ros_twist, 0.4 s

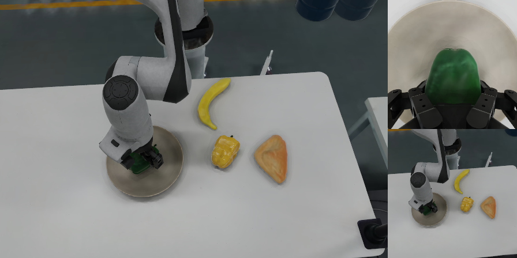R 565 -216 34, 0 1 -100, -77 -63 0, 62. Camera 930 -149 859, -46 10 -88, 19 98 1

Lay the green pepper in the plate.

twist: {linear: {x: 0.000, y: 0.002, z: -0.001}, angular: {x: 0.00, y: 0.00, z: 0.00}}
gripper: {position: 0.021}
